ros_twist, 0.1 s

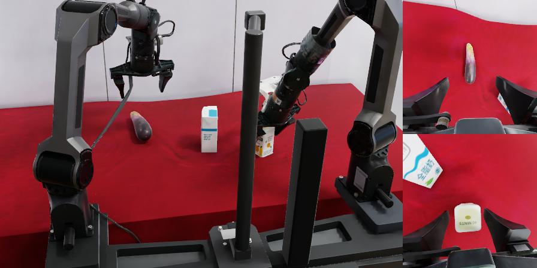R 268 -169 58, 38 17 -91, 41 -91 0, 74. L 411 128 146, 30 4 -95, 15 -99 1, 99. Camera -820 213 711, 85 -17 -50, -19 -98 0

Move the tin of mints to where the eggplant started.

right_twist: {linear: {x: -0.016, y: -0.002, z: 0.029}, angular: {x: 0.00, y: -0.04, z: -0.01}}
right_gripper: {position: 0.100}
left_twist: {linear: {x: 0.000, y: 0.000, z: 0.000}, angular: {x: 0.00, y: 0.00, z: 0.00}}
left_gripper: {position: 0.100}
